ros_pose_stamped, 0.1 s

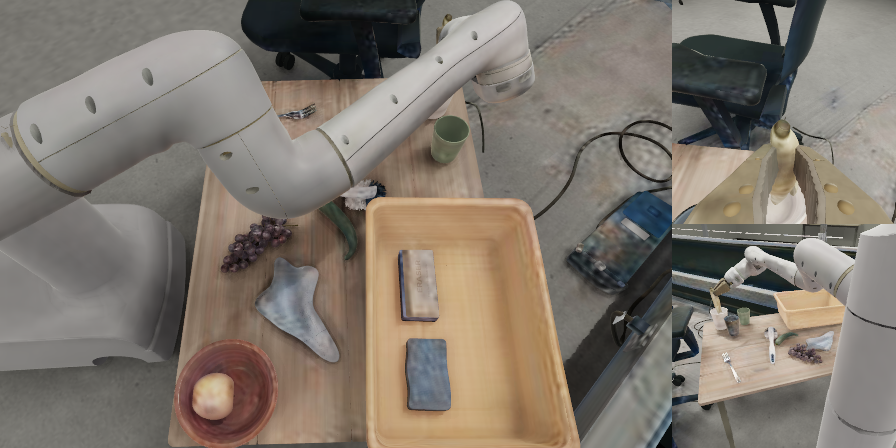R 800 272 203, 3 84 -54, 100 2 9, 24. Camera 543 -423 774, 2 46 -89, 100 -6 -1
pose: {position: {x: 0.8002, y: 0.2718, z: 0.2034}, orientation: {x: -0.597, y: -0.641, z: -0.365, w: 0.314}}
gripper: {position: 0.0245}

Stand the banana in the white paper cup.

pose: {position: {x: 0.7993, y: 0.2712, z: 0.1644}, orientation: {x: -0.599, y: -0.640, z: -0.363, w: 0.316}}
gripper: {position: 0.0000}
